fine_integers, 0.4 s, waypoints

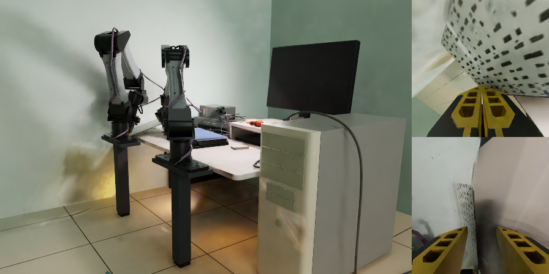R 243 312 39, 19 82 -55, 18 -58 -80, 45. L 66 350 8, -28 12 -95, 74 -61 -29, 0. Camera -510 -1056 278, 58 79 -19, 81 -59 0
24265,31214,3878,-21628,-885,-3102,4541,6612,35008,829,-26132,-12473,2921,0

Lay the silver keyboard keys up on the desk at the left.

24218,34822,4208,-21341,-982,-3139,4594,6842,35021,868,-26186,-12510,2716,0
